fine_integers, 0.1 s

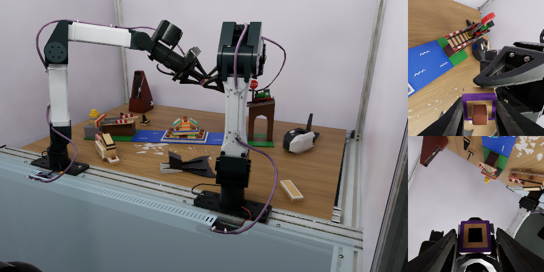R 329 -91 253, 5 94 -34, -87 -12 -48, 40. L 325 -71 259, 42 -73 -54, -30 -68 67, 30. Camera -722 -550 503, 85 38 -37, 41 -91 0
32940,-9113,25283,-16837,10212,6544,4022,32463,-7098,25882,22183,-1251,6695,3046

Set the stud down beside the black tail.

32733,-11095,26443,-16775,9972,6586,4002,32349,-7001,25723,22218,-1216,6696,1872
